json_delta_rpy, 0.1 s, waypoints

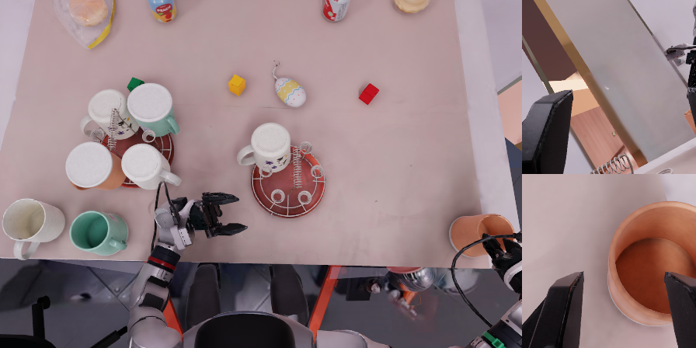R 179 -497 148, 68 -12 -72, -24 -97 -6, 39. L 234 20 196, -8 -84 54, -81 -27 -52, 54. Camera 137 -5 853, 26 -3 -97, -2 -100 2

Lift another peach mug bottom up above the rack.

{"right": {"position": {"x": 0.0, "y": 1.0, "z": -0.3}, "rotation": {"roll": 0.1, "pitch": 0.0, "yaw": 0.1}, "grip": 0.48}, "left": {"position": {"x": 0.8, "y": 0.7, "z": -0.2}, "rotation": {"roll": 0.7, "pitch": 0.5, "yaw": -0.1}}}
